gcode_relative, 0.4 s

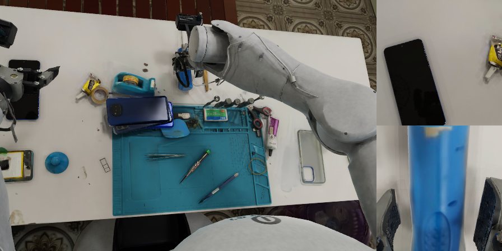R 550 -47 26, 25 1 -97, 1 -100 0, 56. L 460 343 209, 79 -23 -57, -26 -96 2, 120. Camera 153 196 852, 25 -27 -93, -7 -96 26

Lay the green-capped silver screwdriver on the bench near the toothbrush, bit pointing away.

T1 G91 G1 X-3.0 Y-0.8 Z11.6 A0.0 B0.0 C0.0 S60.2
